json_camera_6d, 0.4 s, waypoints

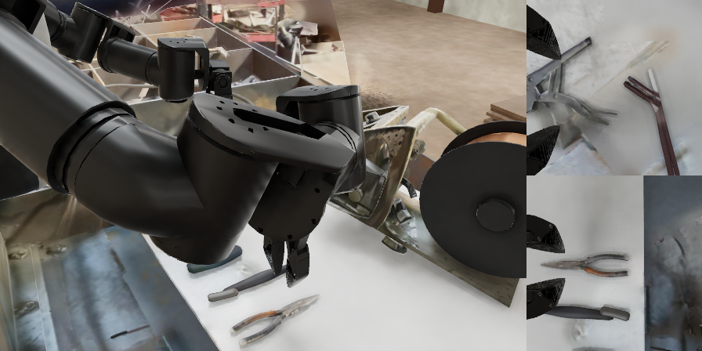R 36 170 772, -2 87 50, -56 -42 72, 34. L -100 -7 1128, 0 85 52, -96 14 -24, 86. Camera 641, 0 -86 -52
{"right": {"position": [0.036, 0.170, 0.772], "rotation": [-0.831, 0.263, -0.489, -0.555, -0.421, 0.717], "gripper": 0.034}, "left": {"position": [-0.100, -0.007, 1.128], "rotation": [0.284, 0.501, -0.818, -0.959, 0.144, -0.244], "gripper": 0.086}}

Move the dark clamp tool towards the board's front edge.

{"right": {"position": [0.038, 0.171, 0.773], "rotation": [-0.832, 0.269, -0.485, -0.555, -0.421, 0.717], "gripper": 0.035}, "left": {"position": [-0.101, -0.016, 1.186], "rotation": [0.509, 0.450, -0.734, -0.861, 0.264, -0.435], "gripper": 0.086}}
